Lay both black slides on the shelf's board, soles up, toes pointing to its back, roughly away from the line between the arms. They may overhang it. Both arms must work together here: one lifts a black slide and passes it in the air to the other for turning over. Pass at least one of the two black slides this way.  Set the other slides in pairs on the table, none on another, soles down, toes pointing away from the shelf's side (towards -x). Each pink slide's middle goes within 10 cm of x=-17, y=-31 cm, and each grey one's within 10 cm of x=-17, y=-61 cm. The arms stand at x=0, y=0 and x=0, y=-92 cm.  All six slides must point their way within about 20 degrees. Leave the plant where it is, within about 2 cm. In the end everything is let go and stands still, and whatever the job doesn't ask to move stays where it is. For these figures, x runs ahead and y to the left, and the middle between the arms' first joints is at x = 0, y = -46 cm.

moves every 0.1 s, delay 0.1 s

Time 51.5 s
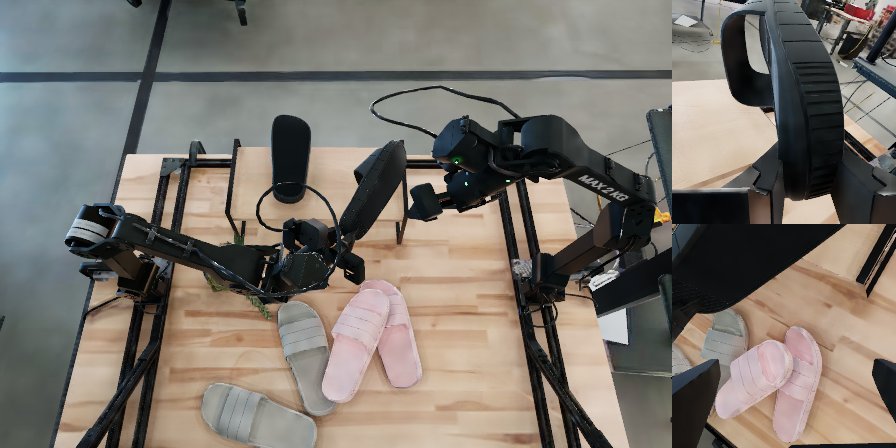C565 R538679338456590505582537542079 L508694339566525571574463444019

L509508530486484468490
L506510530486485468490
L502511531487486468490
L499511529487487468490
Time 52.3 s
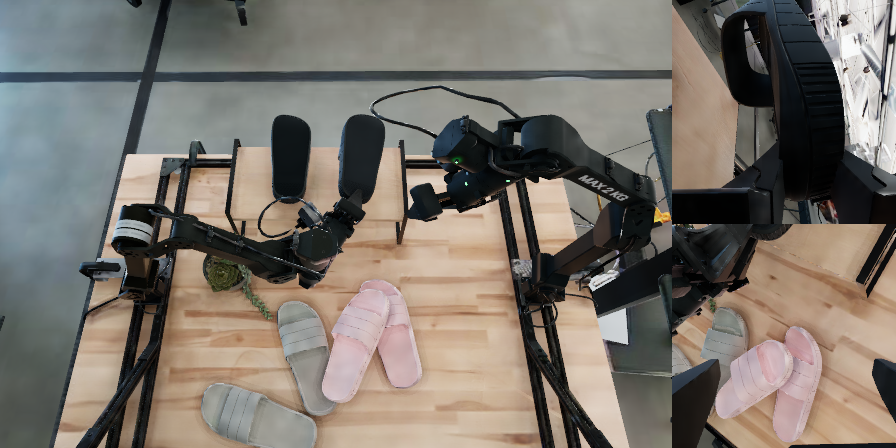C565 R538679338456590505582537542079 L510701362546503589524403491019

L493508516495494481490
L494506511496495487490
L496502506498497492490
L498501502499499497490
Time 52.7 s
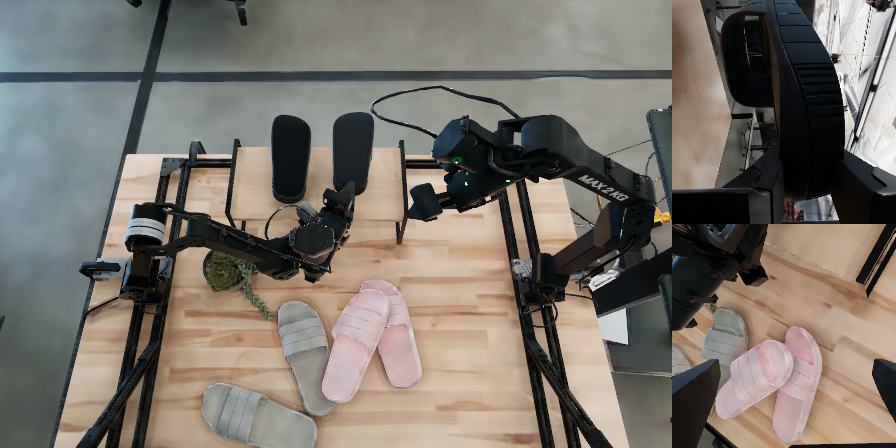C565 R538679338456590505582537542079 L508703368538499592502400499019

hold
hold
hold
hold
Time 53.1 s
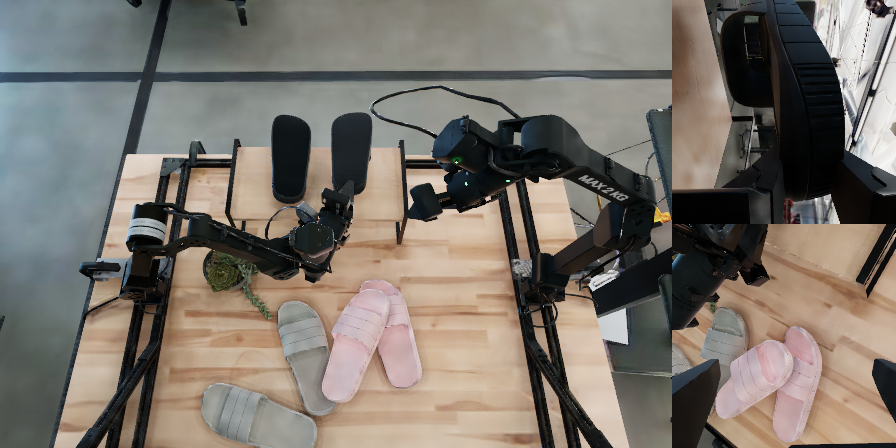C565 R538679338456590505582537542079 L507704369538499593500400499019

L500502502
L501503503
L501504503500499500490
L501505504
L501504503500498499490
L501504504
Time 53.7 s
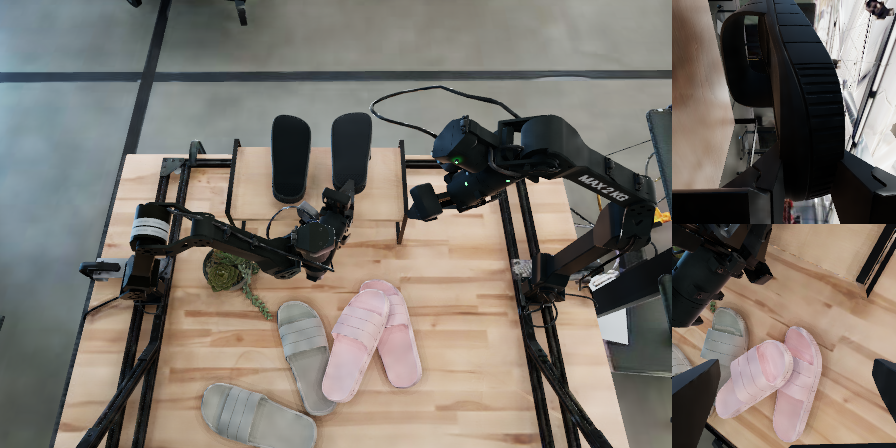C565 R538679338456590505582537542079 L508705370537499593500400499019

L501503503
L500503502
L501505500
L501505500
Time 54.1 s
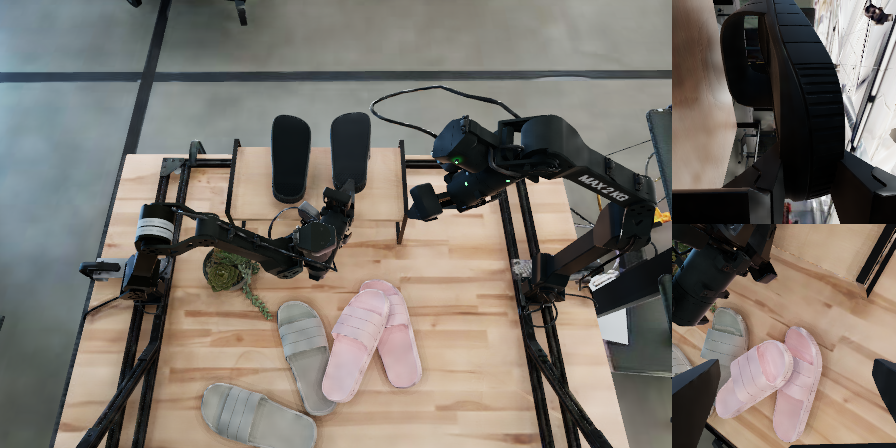C565 R538679338456590505582537542079 L508707371535499594499400499019

L500506500
L500506500
L500506500
L501506500
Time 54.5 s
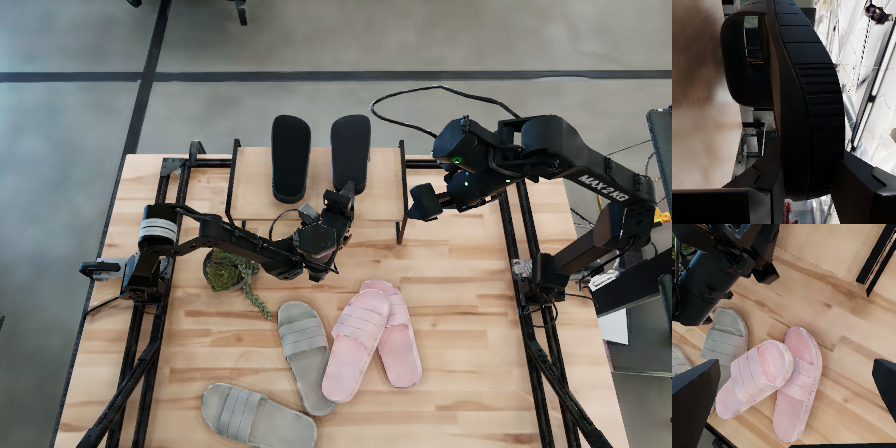C565 R538679338456590505582537542079 L508709371535499594499400499019

L501506500
L500506500
L500505500
L500506500
